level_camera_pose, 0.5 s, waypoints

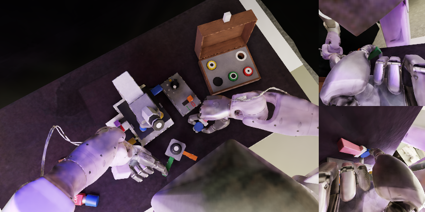R 149 933 117, -26 91 -31, 77 0 -64, 30, tips -56 -75 197, -51 -111 197, -28 -76 100, -9 -79 93, 10 -87 83. L 19 867 -49, 79 5 -62, -13 99 -7, 20, tips -47 82 195, -47 111 195, -23 75 103, -3 77 97, 16 85 87. Camera 952, 0 98 20, 100 0 0
R537733279474591469577500436030t500500500i500500500m500500500r500500500l500500500 L505717238579505438487599493020t500500500i500500500m500500500r500500500l500500500

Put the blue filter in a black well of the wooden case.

R537730279474591469577500436024 L505717238579506438487599493005
